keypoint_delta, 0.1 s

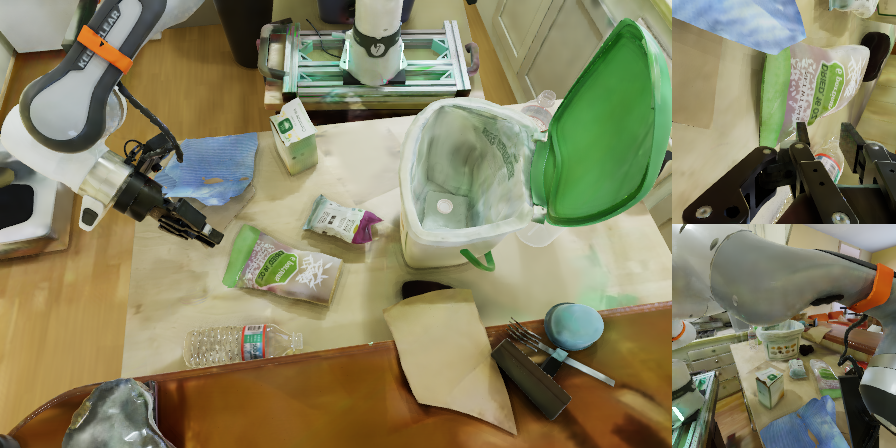R -227 699 330, 77 56 -29, 53 -83 -18, 31. Camera 779, -1 89 46, 100 1 0

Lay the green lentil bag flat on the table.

R509445470484534532531469528
